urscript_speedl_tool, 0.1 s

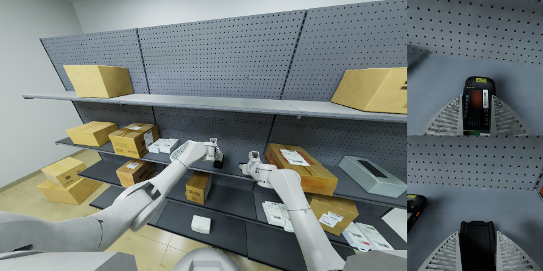R 287 545 597, 10 59 80, 99 -1 -12, 56. L 103 527 684, 24 65 72, 97 -11 -22, 43. Base. Camera 592, 0 46 89, 100 0 0

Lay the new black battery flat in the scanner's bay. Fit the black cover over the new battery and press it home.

speedl(in_tool([-0.002, 0.017, 0.000, 0.02, 0.00, -0.03]), a=5) # right
rq_move(161) # right
speedl(in_tool([-0.018, 0.015, 0.010, 0.00, 0.00, 0.00]), a=5) # left
rq_move(185) # left
set_base([0.000, 0.000, 0.00])
